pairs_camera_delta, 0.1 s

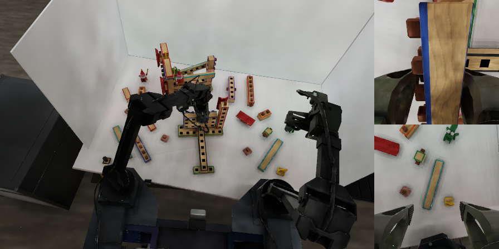R 411 29 832, 7 31 95, 92 35 -18, 66. L 65 -30 1076, 0 50 86, 6 86 -50, 43. Camera 996, 1 -50 -87

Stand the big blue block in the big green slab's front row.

R: position x=+3 y=+3 z=+6 rotation rx=-1.3 ry=+0.2 rz=-0.2 grip=+1 | L: position x=+14 y=+19 z=-4 rotation rx=-1.2 ry=+1.2 rz=+0.9 grip=-43
